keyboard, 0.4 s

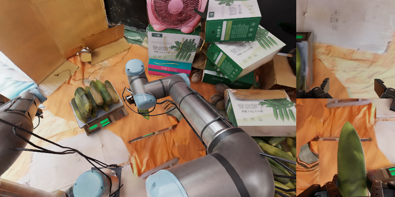R -61 798 385, 0 100 0, -93 0 -37, 55. L -678 865 302, 0 100 0, -86 1 -51, 87. Camera 1126, -2 89 45, 100 2 0

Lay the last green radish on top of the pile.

R> a114 w37 q3 x41
